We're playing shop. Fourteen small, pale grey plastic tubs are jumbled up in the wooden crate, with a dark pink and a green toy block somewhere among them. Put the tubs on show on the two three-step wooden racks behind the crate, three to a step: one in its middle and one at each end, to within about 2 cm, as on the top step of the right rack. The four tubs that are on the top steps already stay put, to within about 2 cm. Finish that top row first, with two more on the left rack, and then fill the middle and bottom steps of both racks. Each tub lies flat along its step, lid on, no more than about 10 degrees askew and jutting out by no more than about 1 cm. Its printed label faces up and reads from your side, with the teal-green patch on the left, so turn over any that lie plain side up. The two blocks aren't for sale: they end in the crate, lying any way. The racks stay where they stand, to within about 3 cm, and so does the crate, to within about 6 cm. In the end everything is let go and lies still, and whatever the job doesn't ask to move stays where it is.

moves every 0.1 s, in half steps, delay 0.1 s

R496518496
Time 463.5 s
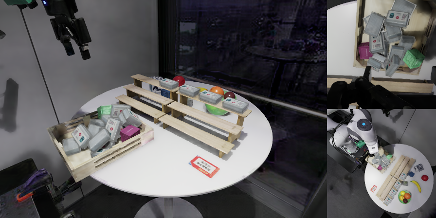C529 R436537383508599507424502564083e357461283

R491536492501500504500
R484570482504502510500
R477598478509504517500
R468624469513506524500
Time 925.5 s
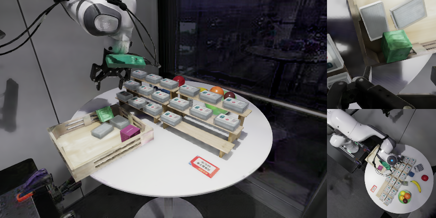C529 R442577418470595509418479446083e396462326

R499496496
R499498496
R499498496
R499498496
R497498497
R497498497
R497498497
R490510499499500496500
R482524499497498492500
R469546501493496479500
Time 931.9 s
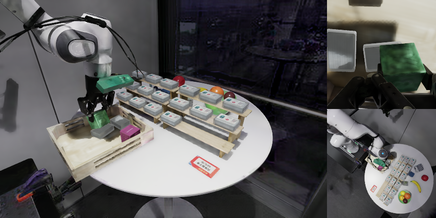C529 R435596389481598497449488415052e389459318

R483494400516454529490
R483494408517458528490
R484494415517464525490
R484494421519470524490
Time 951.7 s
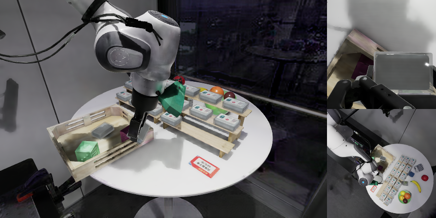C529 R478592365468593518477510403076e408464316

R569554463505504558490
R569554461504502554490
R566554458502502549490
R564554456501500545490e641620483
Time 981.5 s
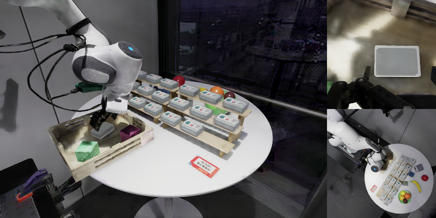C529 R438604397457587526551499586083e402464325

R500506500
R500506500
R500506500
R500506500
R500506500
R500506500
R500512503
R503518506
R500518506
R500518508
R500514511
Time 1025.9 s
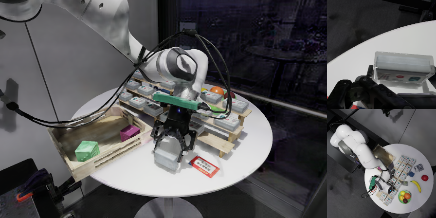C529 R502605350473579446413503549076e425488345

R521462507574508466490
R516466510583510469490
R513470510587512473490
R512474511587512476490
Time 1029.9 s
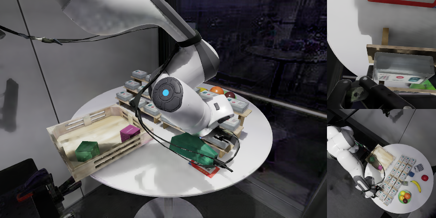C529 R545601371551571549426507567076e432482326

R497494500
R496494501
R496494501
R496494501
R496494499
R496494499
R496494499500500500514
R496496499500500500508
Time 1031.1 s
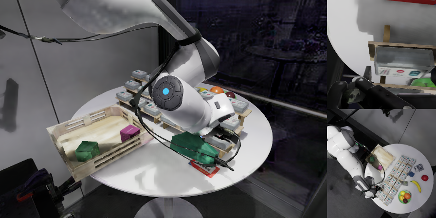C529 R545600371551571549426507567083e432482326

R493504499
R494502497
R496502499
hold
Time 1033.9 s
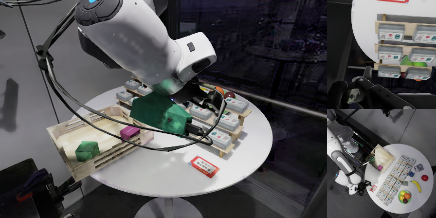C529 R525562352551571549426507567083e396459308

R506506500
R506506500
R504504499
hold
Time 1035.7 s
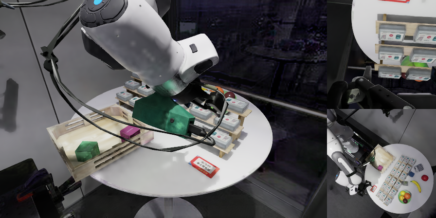C529 R525563352551571549426507567083e398459309

done
